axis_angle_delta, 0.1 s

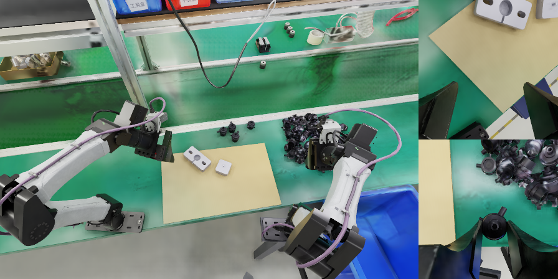R 208 -374 138, 62 14 -77, 16 -99 -5, 32. L 203 152 140, 32 -48 -82, -39 -85 35, 86. Camera -182 -41 840, 55 4 -83, 5 -100 -1

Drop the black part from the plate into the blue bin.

right position: -2.5 -2.7 -0.9; rotation: 0.27 0.96 -0.07 6.1; gripper: 1.2
left position: 0.0 0.0 0.0; gripper: 8.7
